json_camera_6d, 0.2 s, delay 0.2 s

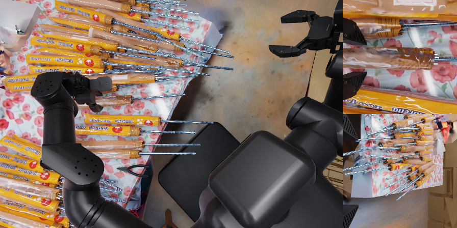R 346 -281 691, -72 -26 64, 43 -89 13, 108. L -319 -56 877, 0 15 99, 10 98 -15, 51. Camera 897, 0 -16 -99
{"right": {"position": [0.346, -0.281, 0.691], "rotation": [-0.537, -0.369, -0.759, 0.433, -0.892, 0.127], "gripper": 0.108}, "left": {"position": [-0.319, -0.056, 0.877], "rotation": [0.995, -0.101, 0.019, 0.103, 0.983, -0.150], "gripper": 0.051}}

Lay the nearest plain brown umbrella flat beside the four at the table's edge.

{"right": {"position": [0.346, -0.281, 0.691], "rotation": [-0.537, -0.369, -0.759, 0.433, -0.892, 0.127], "gripper": 0.108}, "left": {"position": [-0.318, -0.053, 0.899], "rotation": [0.995, -0.102, 0.017, 0.103, 0.984, -0.148], "gripper": 0.051}}
